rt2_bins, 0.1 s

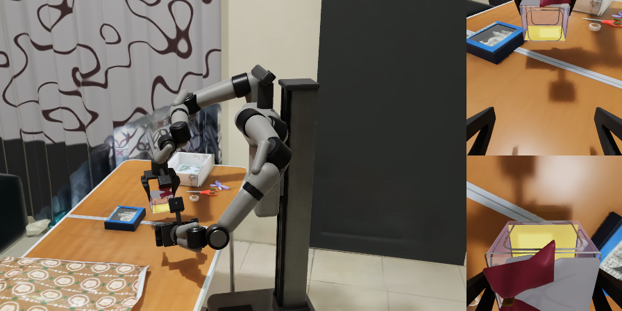R 424 139 108, 0 0 -100, 99 15 0, 79. L 393 326 78, 15 -94 -32, -99 -17 1, 89. Base. Camera 438 1741 838, -15 -93 -34, -99 16 0

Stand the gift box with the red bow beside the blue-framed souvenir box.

0 127 133 123 128 128 128 48 128 128 128 128 128 128 3 128 128 128
